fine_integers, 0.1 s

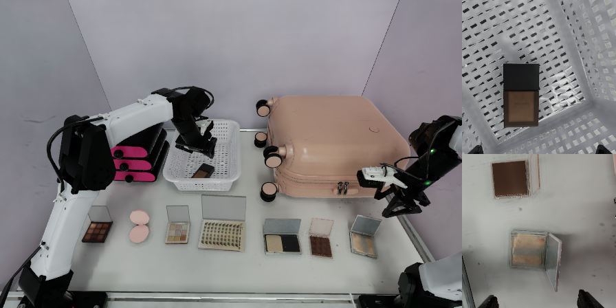R 214 -398 166, -1 34 -94, 98 -16 -7, 56. L 439 108 146, 24 -21 -95, -41 -91 9, 75. Camera -166 0 682, 75 1 -67, 1 -100 0
21411,-39838,16586,-21902,-18314,-3018,5618,43883,10760,14639,28914,-6044,4272,7491

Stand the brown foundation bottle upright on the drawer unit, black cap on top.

19138,-38332,19893,-21158,-19090,-3302,5554,43887,11986,11481,30154,-6706,2749,7388
